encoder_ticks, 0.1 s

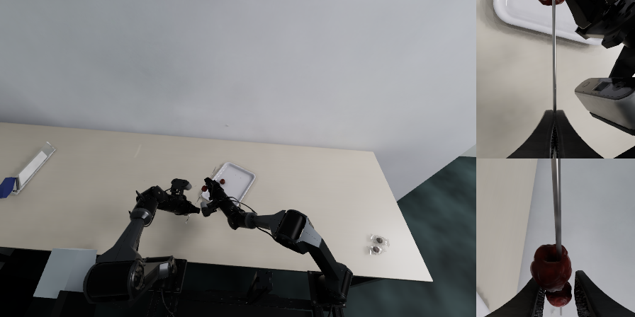R joints 61 132 -77 29 -48 -111, 348 194 141, 75 66 -6, 3 6 100, 24. L joints 8 68 -36 -31 57 37, 216 237 141, 25 -39 -89, -28 -91 32, 1. Camera -116 30 919, 62 4 -79, 7 -100 1
2748,3549,1173,2379,1500,782,24,2133,2824,1633,1693,2691,2474,1

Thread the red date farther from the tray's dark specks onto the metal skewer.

2748,3549,1173,2379,1500,783,54,2133,2824,1633,1693,2691,2474,0
